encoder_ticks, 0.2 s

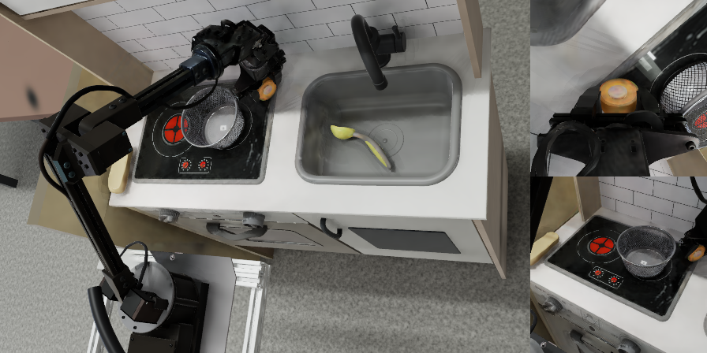R joints -25 34 0 24 65 -84, 359 -108 26, 3 35 -94, -72 65 22, 34. Camera -17 -503 700, 27 46 -84, 11 -89 -45
1765,2430,2047,2323,2791,1098,34

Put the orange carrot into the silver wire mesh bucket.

1765,2421,2038,2317,2806,1109,0
